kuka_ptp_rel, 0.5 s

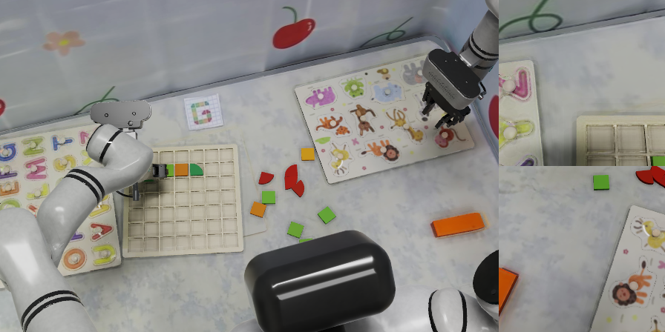R joints 52 68 -119 -34 -90 -92 59, 374 -380 132, -6 16 -98, 94 35 0, 30. L joints -62 -91 142 59 111 59 -215, 449 157 29, 25 -6 -97, -22 -98 0, 23. Camera -47 97 1212, 36 -11 -93, -28 -96 0

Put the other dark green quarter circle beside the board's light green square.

R: GRIP(30.1)
L: PTP_REL {A1 -1.28, A2 -2.31, A3 -0.41, A4 -5.30, A5 -1.05, A6 -0.90, A7 3.05}
L: GRIP(19.5)
